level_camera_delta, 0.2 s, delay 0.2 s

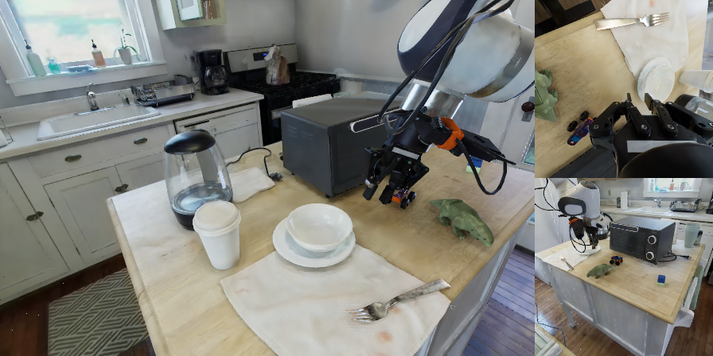R 201 315 475, -39 92 -6, -91 -40 -14, 36. Camera 413, -4 47 88, 100 8 0

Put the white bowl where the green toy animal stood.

R464504500498496508498
